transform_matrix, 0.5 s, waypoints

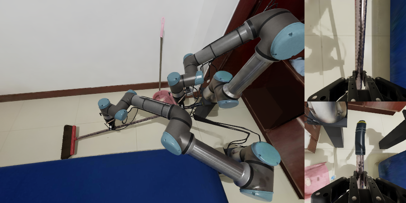R 282 -132 408, -31 15 -94, 4 99 14, 21. L 816 -129 224, 2 14 -99, 4 99 15, 21. Camera 564 330 1266, -7 -54 -84, -99 13 0
right matrix: -0.949 0.040 -0.312 0.282 -0.006 0.989 0.148 -0.132 0.314 0.142 -0.939 0.408; gripper: 0.021
left matrix: -0.999 0.043 0.023 0.816 0.046 0.988 0.144 -0.129 -0.016 0.145 -0.989 0.224; gripper: 0.021

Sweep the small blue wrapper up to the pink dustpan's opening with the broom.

right matrix: -0.962 0.041 -0.269 0.287 0.001 0.990 0.144 -0.126 0.272 0.138 -0.952 0.365; gripper: 0.000
left matrix: -0.997 0.046 0.068 0.828 0.055 0.989 0.138 -0.129 -0.061 0.141 -0.988 0.205; gripper: 0.000
